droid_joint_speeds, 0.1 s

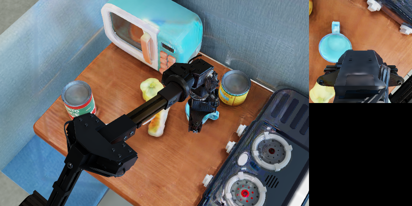R joints -10 40 -23 -6 80 52, 408 -88 68, -15 -9 -99, -87 -47 17, 24. Camera 45 -224 859, 39 26 -88, 55 -84 0

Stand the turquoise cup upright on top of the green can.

[0.12, -0.04, -0.12, -0.12, 0.08, -0.89, 0.50]
